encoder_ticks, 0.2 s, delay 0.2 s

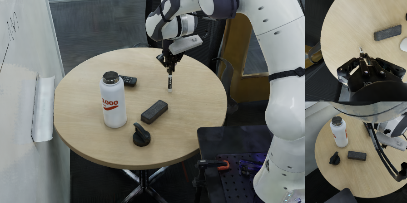R joints -55 41 -13 -101 12 141 -15, 603 260 121, 0 0 -100, -50 87 0, 17. Camera -588 398 1010, 74 -4 -67, -6 -100 -1
1426,2512,1898,897,2187,3656,1876,17

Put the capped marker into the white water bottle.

1442,2440,1880,886,2169,3595,1889,0
